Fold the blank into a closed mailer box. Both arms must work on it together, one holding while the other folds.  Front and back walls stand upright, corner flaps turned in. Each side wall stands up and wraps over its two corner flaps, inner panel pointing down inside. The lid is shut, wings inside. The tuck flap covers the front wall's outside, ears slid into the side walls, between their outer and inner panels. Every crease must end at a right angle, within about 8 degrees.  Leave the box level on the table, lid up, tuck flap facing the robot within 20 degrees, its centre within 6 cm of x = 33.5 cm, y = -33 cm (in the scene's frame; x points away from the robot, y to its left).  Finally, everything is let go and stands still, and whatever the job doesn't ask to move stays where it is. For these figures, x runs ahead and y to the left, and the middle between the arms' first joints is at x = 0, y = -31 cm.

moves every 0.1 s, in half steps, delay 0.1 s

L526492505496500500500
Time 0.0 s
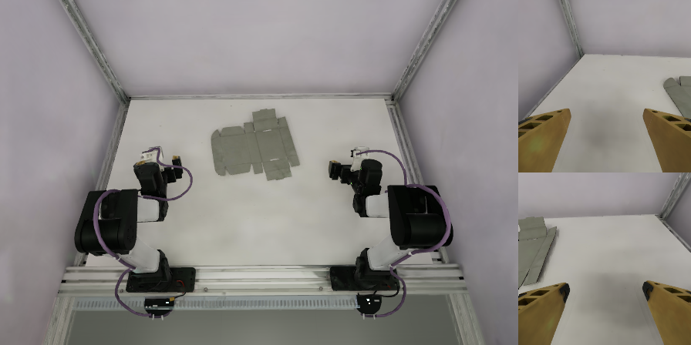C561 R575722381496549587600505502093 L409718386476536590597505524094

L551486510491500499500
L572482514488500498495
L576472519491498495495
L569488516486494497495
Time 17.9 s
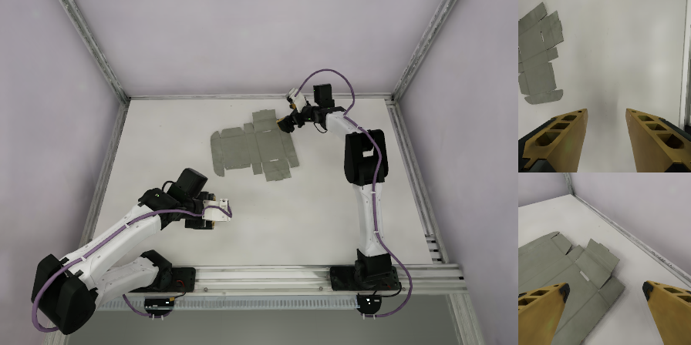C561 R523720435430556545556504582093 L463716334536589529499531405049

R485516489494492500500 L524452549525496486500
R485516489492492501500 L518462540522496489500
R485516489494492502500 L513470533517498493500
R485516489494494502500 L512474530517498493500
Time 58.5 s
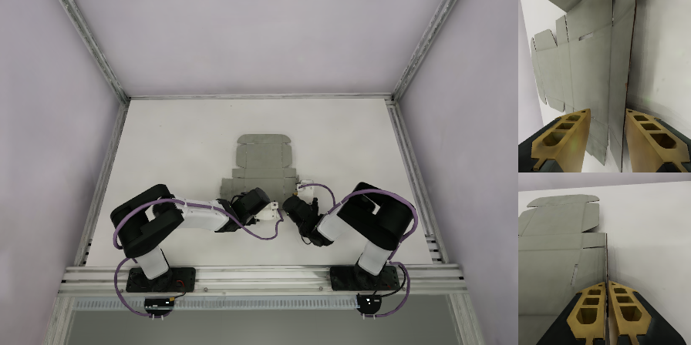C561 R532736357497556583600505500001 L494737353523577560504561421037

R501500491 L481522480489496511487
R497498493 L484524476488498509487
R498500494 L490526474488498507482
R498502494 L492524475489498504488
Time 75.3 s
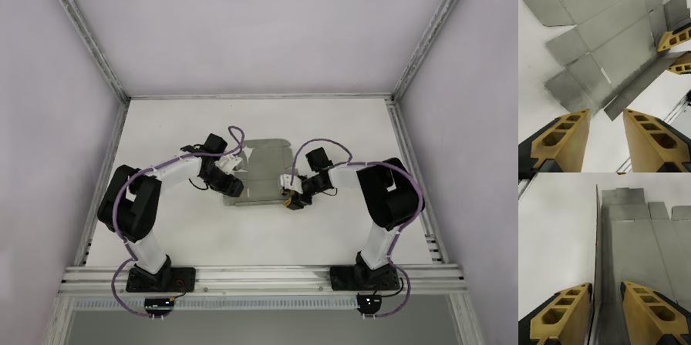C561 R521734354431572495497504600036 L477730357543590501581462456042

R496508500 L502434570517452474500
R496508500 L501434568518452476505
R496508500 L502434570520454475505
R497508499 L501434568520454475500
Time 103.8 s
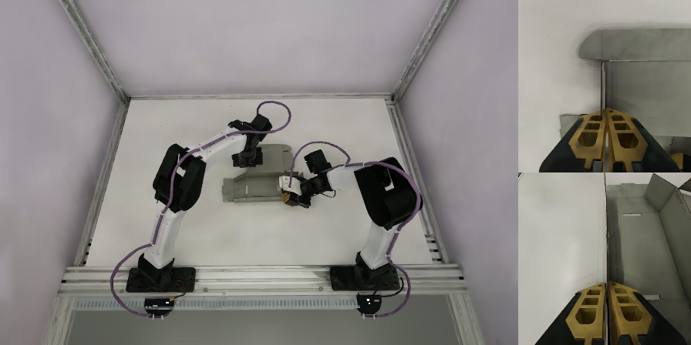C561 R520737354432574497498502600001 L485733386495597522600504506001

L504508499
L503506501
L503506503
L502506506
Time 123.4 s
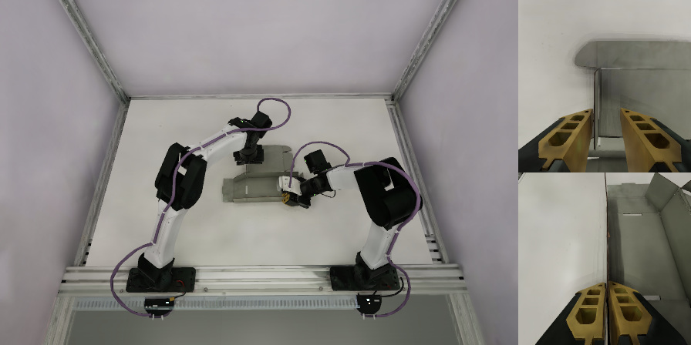C561 R520737354432574497498502600001 L487733390498597523600501506034

L486504486496500506500
L483504485494500507500
L485504484494500507500
L482492481492500507500
L480480476492500507500
L480454478492500507500
L481432480494500507500
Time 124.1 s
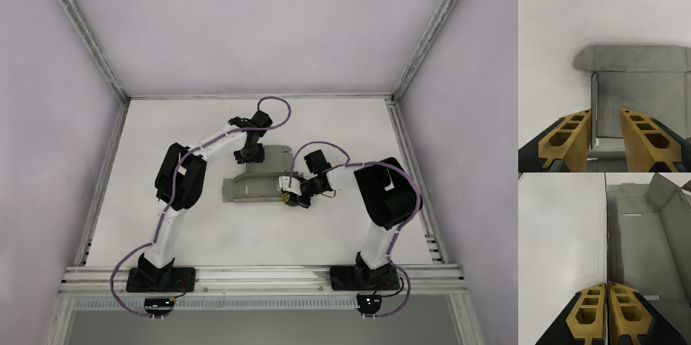C561 R520737354432574497498502600001 L488732390499597524600500506034

L481414480495500509500
L477410475493500509500
L472438468489500511500
L468468463487500511500
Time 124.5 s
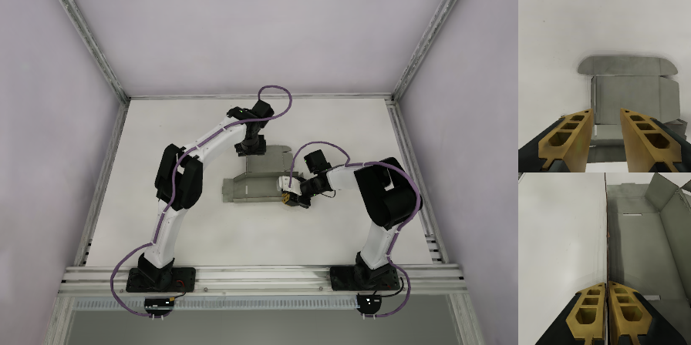C561 R520737354432574497498502600001 L489721393501597526600498506034

L454496471489500500494
L444504484494502485494
L434504485493504477490
L434482496498504468493
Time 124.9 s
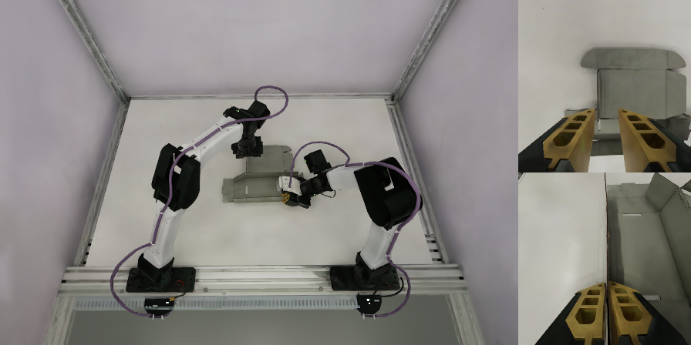C561 R520737354432574497498502600001 L485724389502598519600496506028

L446468500501506465490
L453468491501508465493
L457476485499510464489
L456482481497510465493
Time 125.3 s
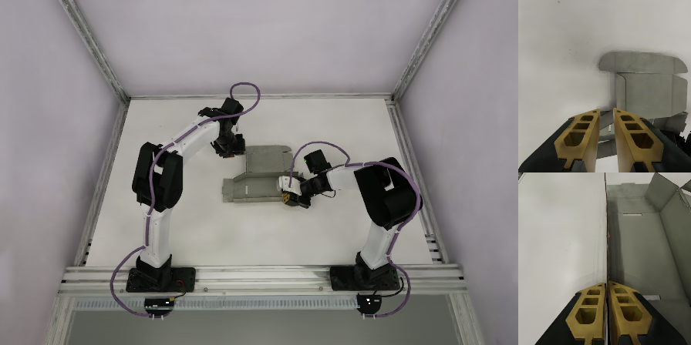C561 R520737354432574497498502600001 L475724391518597518598481509015

L471510477495510476495
L491536471493510488500
L505538470493510494500
L510540470495508498500
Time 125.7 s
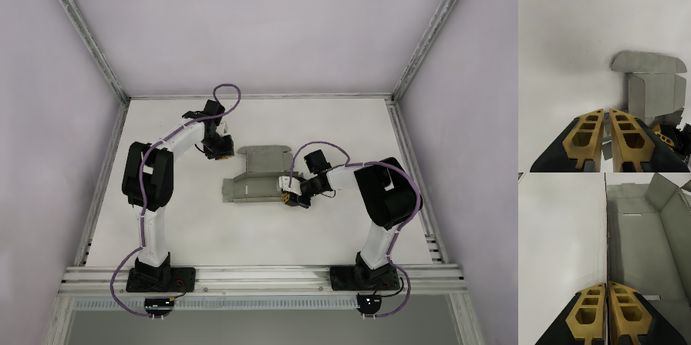C561 R520737354432574497498502600001 L470728391528595515595470510008

L507550469494508500500
L507560465492506501492
L507564463492506501492
L506558465494506502500
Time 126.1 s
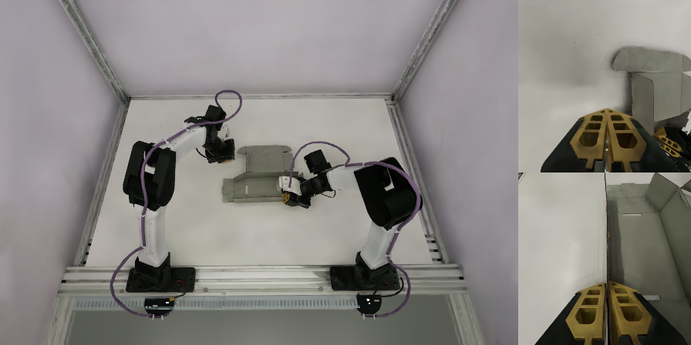C561 R520737354432574497498502600001 L471733390530594515595469508000

L505552468494504502500
L504546473496504501500
L502542473494502502500
L499540470494502502500
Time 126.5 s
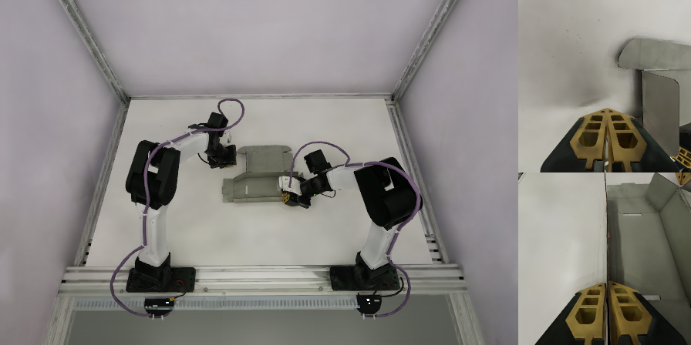C561 R520737354432574497498502600001 L472739389530594515595468507000

L498518473494502502500
L494500474496502501500
L495496476
L495496476
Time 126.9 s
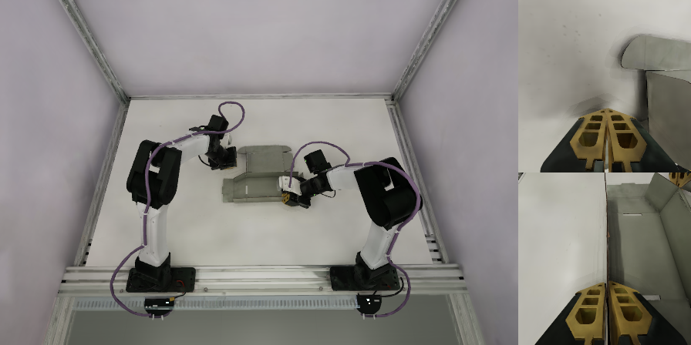C561 R520737354432574497498502600001 L472741389531594516595468506000

L495496476
L495496476
L495496476
L495496476
L496494480
L499488487
L501486491
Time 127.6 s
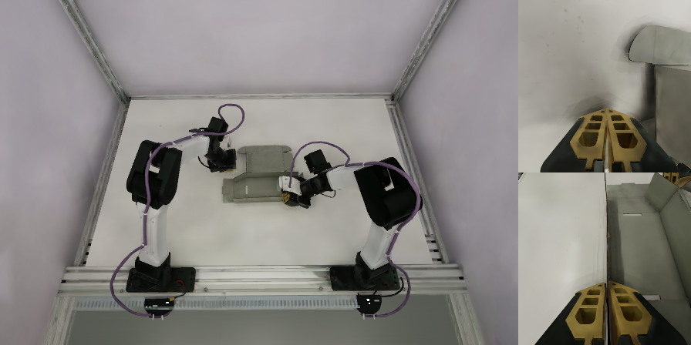C561 R520737354432574497498502600001 L472743387530594514595469507000

L501484491
L501486491
L501486491
L501486491
L501486491
L501486491
L501488491
L499494492
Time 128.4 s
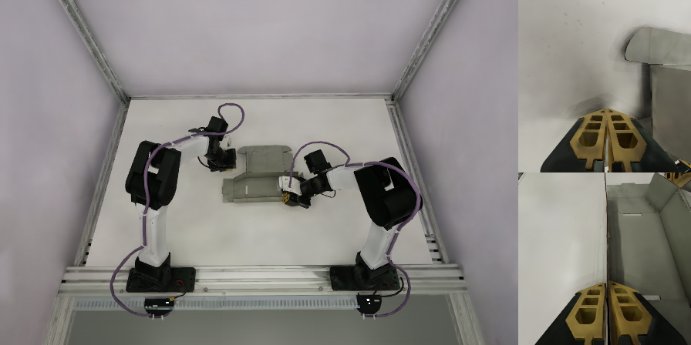C561 R520737354432574497498502600001 L472741387530594515595468506000

L497500493
L498504494
L498504494
L499504496
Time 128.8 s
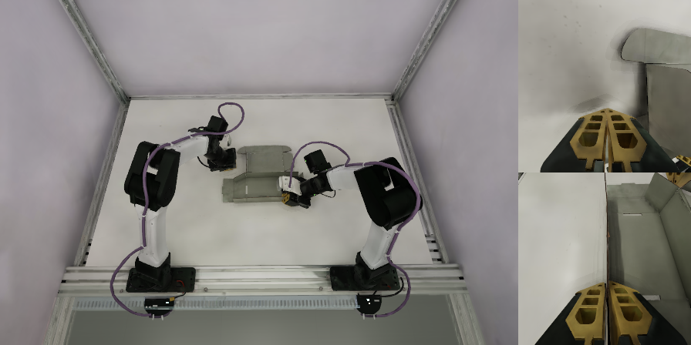C561 R520737354432574497498502600001 L472740387530594515595468506000

L499504496
L499504496
L499504496
L499504496
L499504496
L499504496
L499504498
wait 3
L501488491504500500500
L500474483509498501500
L501476470509498501500
L502480473510498503500
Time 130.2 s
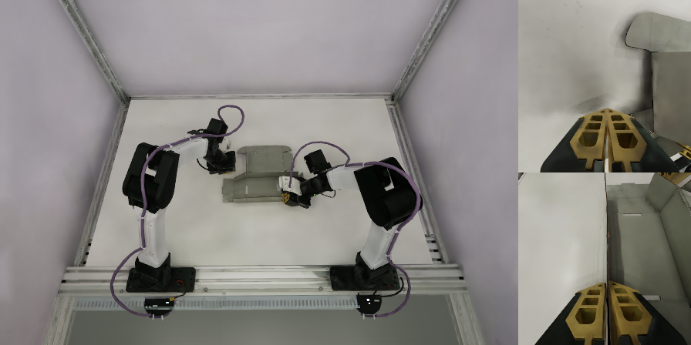C561 R520737354432574497498502600001 L471740382530594513595469505000

L504492483509496501500
L506500489507494501500
L507502491507492501500
L512496491509492501500
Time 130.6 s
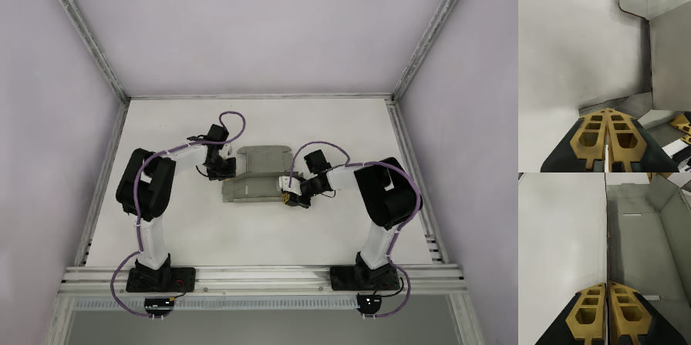C561 R520737354432574497498502600001 L473739375530595512595469503000

L514494497509490501500
L515492500509490501500
L514494503509490501500
L513496501509490501500
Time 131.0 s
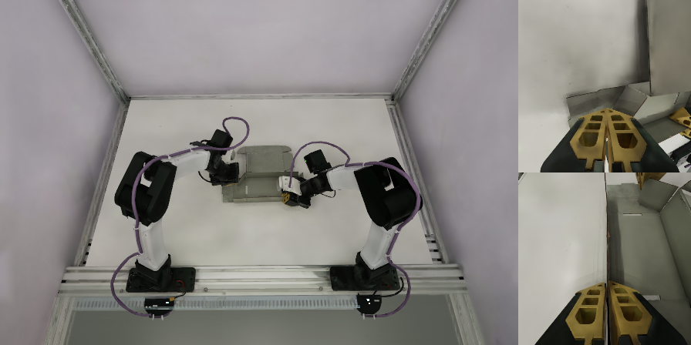C561 R520737354432574497498502600001 L475739371531594511595468502000

L505468496505490502500
L497440493501490502500
L489422494501490504500
L485418495501490504500
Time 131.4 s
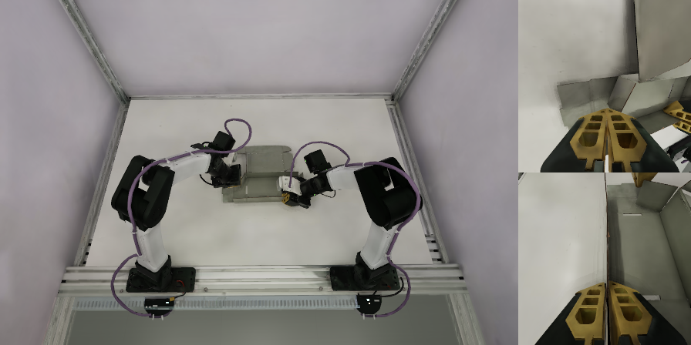C561 R520737354432574497498502600001 L477735367532594511595468503000

L491450484506490504500
L494482470510490503500
L495502448508490503500
L493508440504490505500
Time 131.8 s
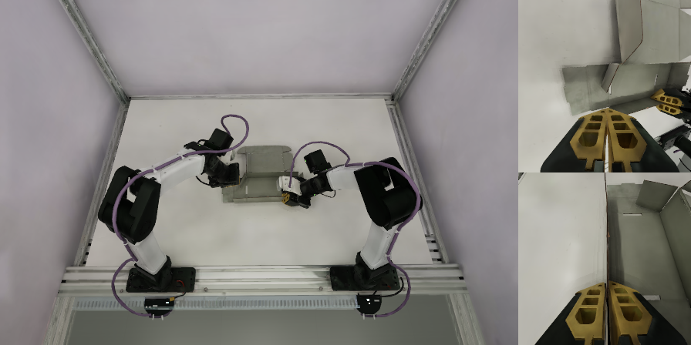C561 R520737354432574497498502600001 L477728361533594512594467502000

L496498452507490501500
L500492457511488500500
L497494454511488500500
L498496451509488501500
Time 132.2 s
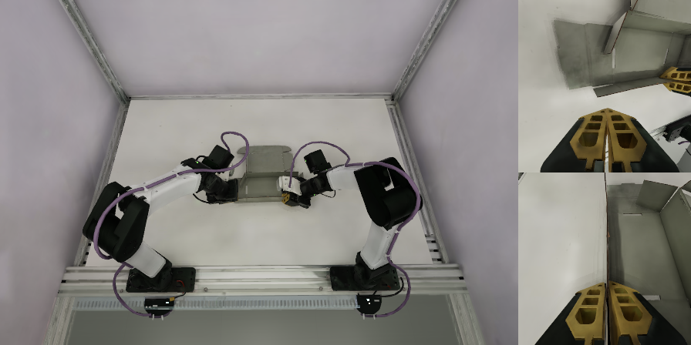C561 R520737354432574497498502600001 L476728348532594510595467501000

L499504475508486503500
L499514498508486503500
L498538516504486505500
L494560517499488507500
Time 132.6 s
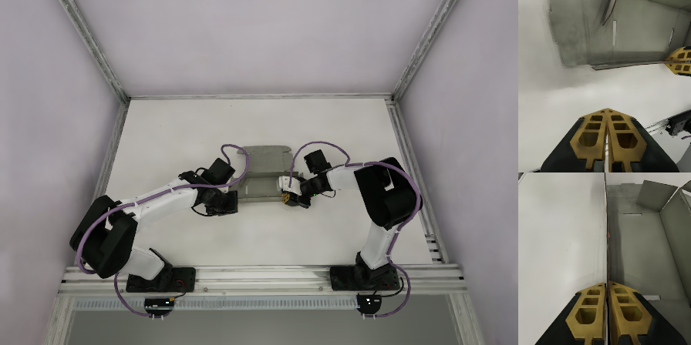C561 R520737354432574497498502600001 L476729340532594510595468502000

L496564521500488506500
L496560523502490506500
L498548529507490501500
L503542533509490501500
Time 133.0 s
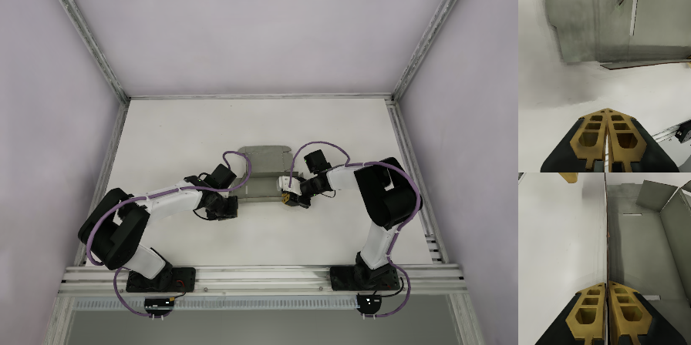C561 R520737354432574497498502600001 L475737338530595507595470503000

L509524544507492497500
L515506554504494494500
L510500556501494497500
L506498558500494500500
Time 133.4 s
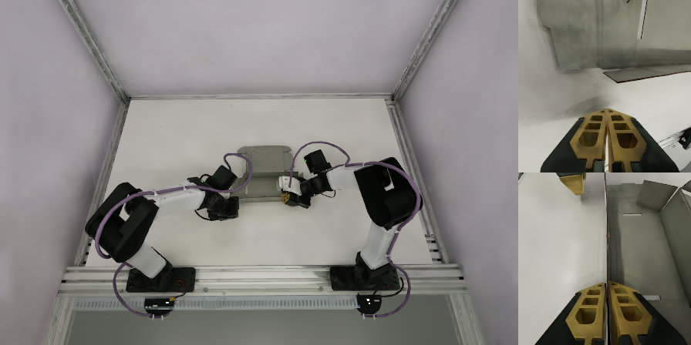C561 R520737354432574497498502600001 L476741341530595507595470505000

L504500554
L502504549
L501506551501498502500
L502504553
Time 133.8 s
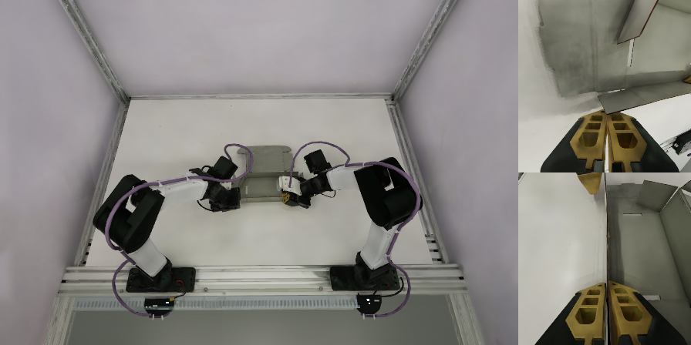C561 R520737354432574497498502600001 L477740348531595509595469506000

L504504552
L505504552502498499500
L506504547
L506506547
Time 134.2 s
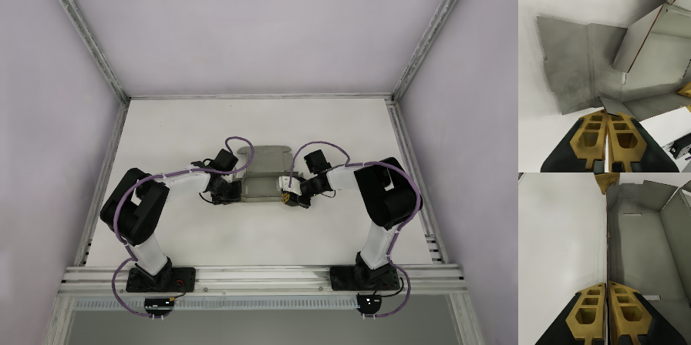C561 R520737354432574497498502600001 L478739354531595510595468505000

L507506549
L505506550501498502500
L503470546506498500500
L502434542511498496500
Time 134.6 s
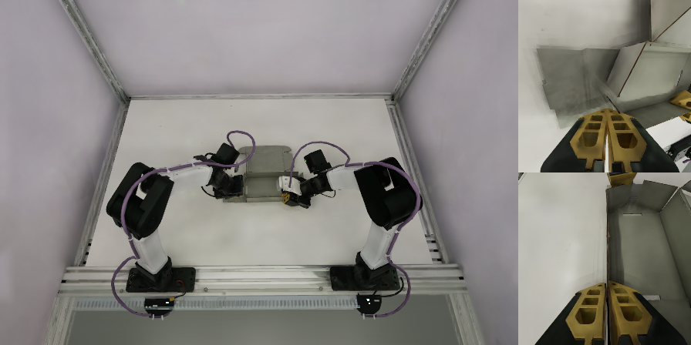C561 R520737354432574497498502600001 L479739359531594511595468505000

L498424539509496496500
L495420536507496497500
L497452529506496509514
L497488519503496518510
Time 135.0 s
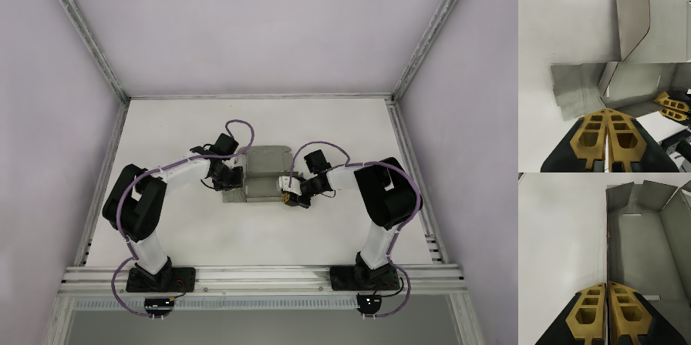C561 R520737354432574497498502600001 L480730363533594514594467504001

L494514511500494528515
L493530514501492536507
L498526518504490542523
L501518523508488542519
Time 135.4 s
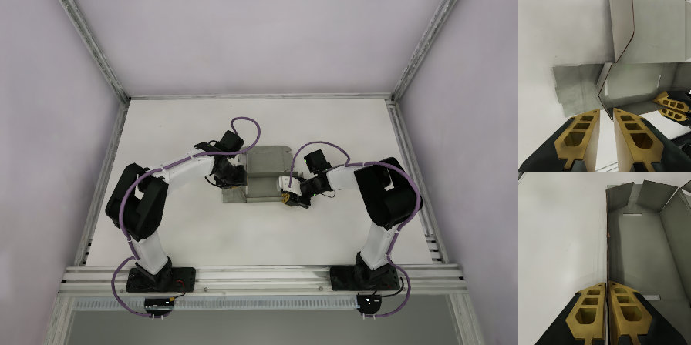C561 R520737354432574497498502600001 L481729363525596513597475502021

L495508526509488533510
L493506526508488531519
L490508523507486534519
L494510524508488536510
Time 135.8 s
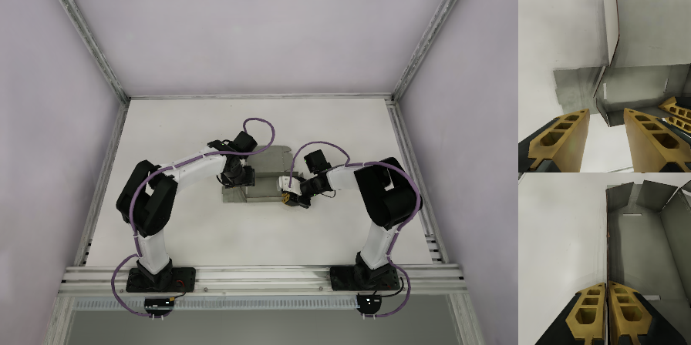C561 R520737354432574497498502600001 L483729365513598516599487501049

L495506519508488525500
L490504519505488513500
L485504521506488509500
L487504520505490507500
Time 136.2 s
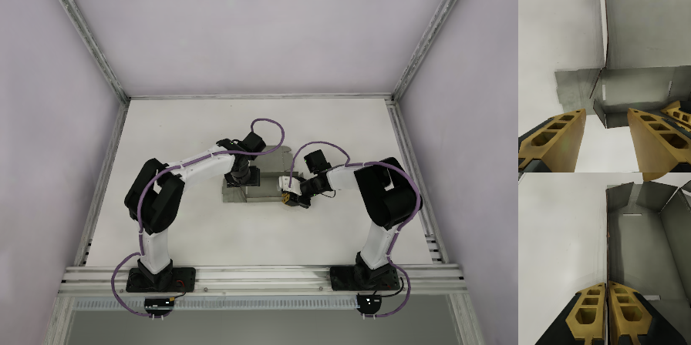C561 R520737354432574497498502600001 L484729365506598517600494501053

L489504522505490507500
L488504520506490509500
L488504520506490509500
L488504520505490507500
L487504522505490507500
L487504522505490507500
L488504520506490509500
L490504519506490509500
L488504520505490507500
L487504522505490507500
L487504522506490509500
L488504520505490507500
L488504520505490507500
L488504520506490509500
L490504519506490509500
L488504520505490507500
L487504522505490507500
L487504522505490507500
L488504520506490509500
L490504519505490507500
L488504520505490507500
L487504522505490507500
L488504520506490509500
L490504519505490507500
L488504520505490507500
L487504522505490507500
L488504520505490507500
L490504519506490509500
L490504519506490509500
L489504522505490507500
L487504522505490507500
L487504522505490507500
L488504520506490509500
L490504519505490507500
L490504519505490507500
L489504522505490507500
L489504522506490509500
L488504520505490507500
L488504520505490507500
L487504522505490507500
L488504520506490509500
L488504520505490507500
L488504520505490507500
L489504522505490507500
L490504519506490509500
L490504519505490507500
L489504522505490507500
L487504522505490507500
L489504522505490507500
L492524523507490508500
L495544526512490508500
L493544526511490511500
L490554523509490512500
L491554521507490512500
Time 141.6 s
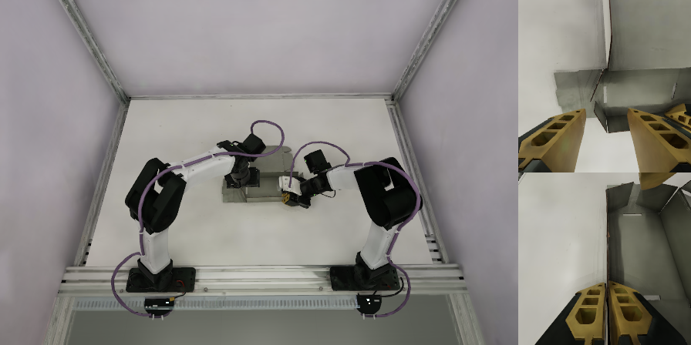C561 R520737354432574497498502600001 L484731365505598519600495501054

L491556516508490514500
L491554514506490515500
L491548514507490512500
L498530518506490510488
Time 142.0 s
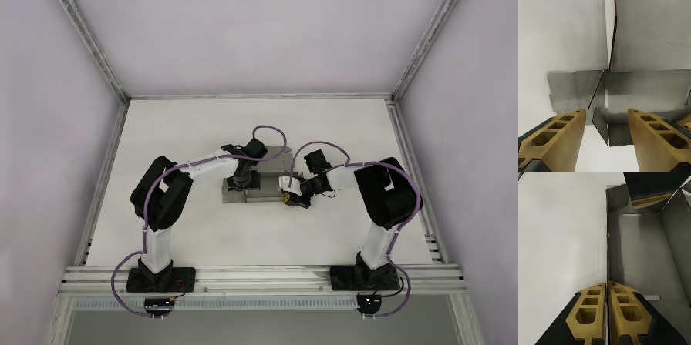C561 R520737354432574497498502600001 L484736365502598518600498501054

L506516519504490511488
L502514516504492509493
L498512516504492509500
L491512516504490509500
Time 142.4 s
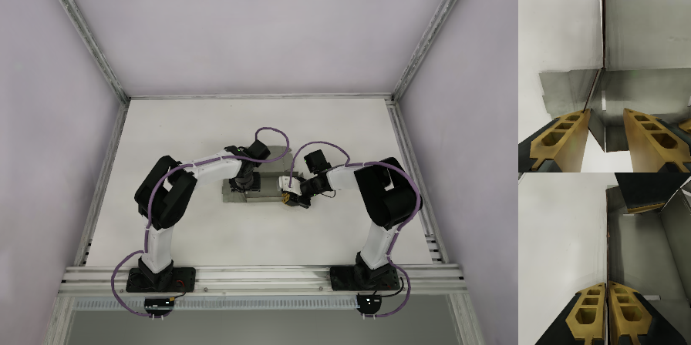C561 R520737354432574497498502600001 L485738365501598518600498501043

L491512516504490509500
L491512516504490509500
L491512516504492509500
L491512516504492509500
L493510516505492507500
L493508516505492507500
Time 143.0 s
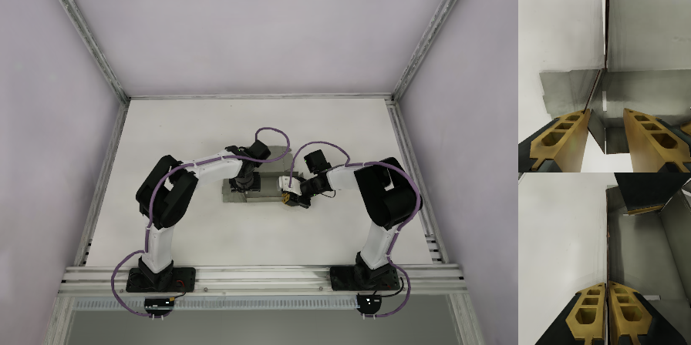C561 R520737354432574497498502600001 L485738365500598518600500502043

L493508516505494507500
L495508515505494507500
L495508515505494507500
L494508513505494507500
L494508513504494505500
L494508513504494505500
L494508513504496505500
L494508513504496505500
L494508513504496505500
L494508513504496505500
L494508513504496505500
L496508512504496505500
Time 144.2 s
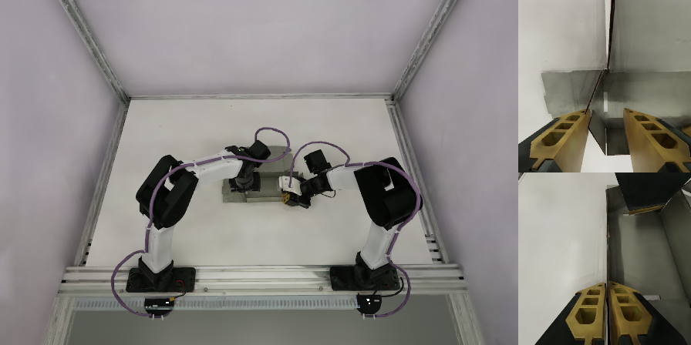C561 R520737354432574497498502600001 L484738365499598518600501503043

L498504512503496503500
L500500511
L502496510
L503496507
